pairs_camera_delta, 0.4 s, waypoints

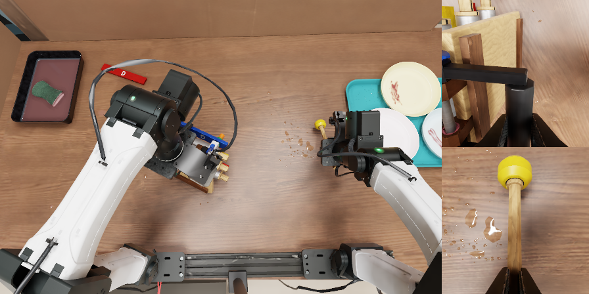R 300 2 746, 2 -10 99, 100 -3 -2, 9. L -97 34 602, 3 34 94, -46 84 -29, 17. Camera 795, -3 -32 -95

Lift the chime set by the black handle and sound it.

R: position x=+0 y=+0 z=+0 rotation rx=+0.1 ry=+0.0 rz=-0.3 grip=-9 | L: position x=-5 y=-7 z=-27 rotation rx=+6.5 ry=+2.9 rz=-0.4 grip=-17
